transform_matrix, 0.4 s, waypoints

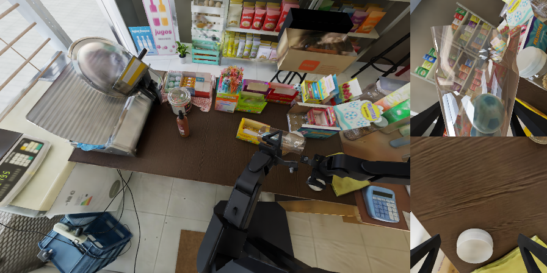R 298 -118 62, 1 1 -100, 89 -46 0, 98. L 394 98 238, 76 -65 2, -31 -39 -87, 71. Camera 154 397 755, 43 -1 -90, 1 -100 2
right matrix: 0.462 0.887 0.010 0.298 0.887 -0.462 0.010 -0.118 0.014 0.004 -1.000 0.062; gripper: 0.098
left matrix: -0.573 -0.307 0.760 0.394 -0.652 -0.391 -0.650 0.098 0.496 -0.868 0.024 0.238; gripper: 0.071

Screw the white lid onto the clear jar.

right matrix: 0.467 0.884 0.010 0.266 0.884 -0.467 0.005 -0.169 0.009 0.007 -1.000 0.053; gripper: 0.100
left matrix: -0.578 -0.298 0.760 0.394 -0.650 -0.394 -0.649 0.097 0.493 -0.869 0.034 0.239; gripper: 0.030
